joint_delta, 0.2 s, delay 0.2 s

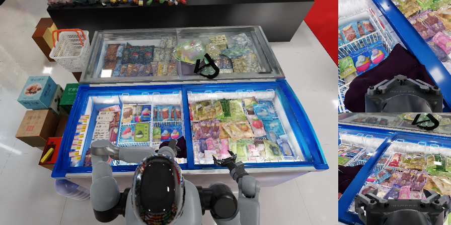R joints -120 72 72 135 20 -32 -38, 306 -345 363, 80 21 -57, 27 -96 2, 102. L joints 12 -64 63 -114 -109 21 -73, 389 -82 264, 48 -27 -84, -49 -87 0, 0. Camera -85 -31 1480, 53 0 -85, -3 -100 -2

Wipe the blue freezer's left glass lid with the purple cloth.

L525536526437519475478500
